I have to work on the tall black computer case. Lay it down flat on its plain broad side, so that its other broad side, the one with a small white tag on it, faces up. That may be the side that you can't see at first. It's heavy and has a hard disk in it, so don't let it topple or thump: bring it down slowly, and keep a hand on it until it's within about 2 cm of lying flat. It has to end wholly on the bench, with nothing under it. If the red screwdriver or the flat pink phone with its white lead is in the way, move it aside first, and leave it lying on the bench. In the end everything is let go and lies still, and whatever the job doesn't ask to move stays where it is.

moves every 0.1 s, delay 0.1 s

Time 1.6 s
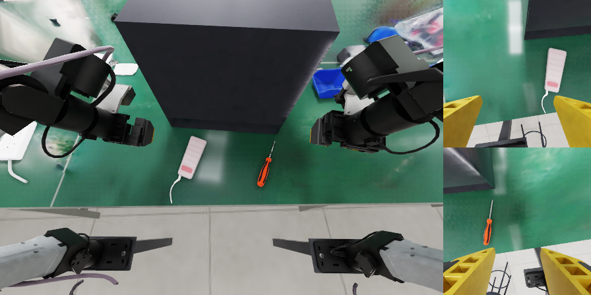C564 R563596300502598522598502482057 L441598308506594534599500483094

R473527496494509501500 L527526502497499502500
R472527496494509501500 L527527501497500502500
R470528495494509502500 L528527502497500502500
R471527495494509502500 L528526502
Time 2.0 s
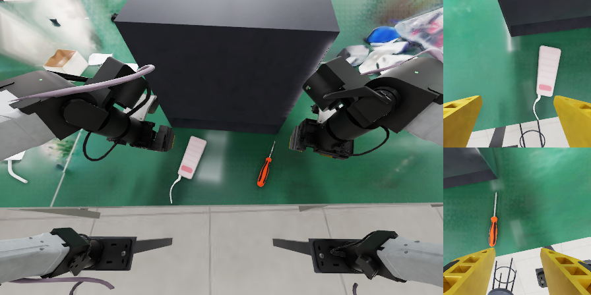C564 R554605299504599515597500476057 L452606308506595531598500481094

R471528494493509502500 L528527502497500501500
R471528494493508503500 L528526502498500501500
R472526494493508503500 L526525502498500501500
R480518494495506502500 L518516502
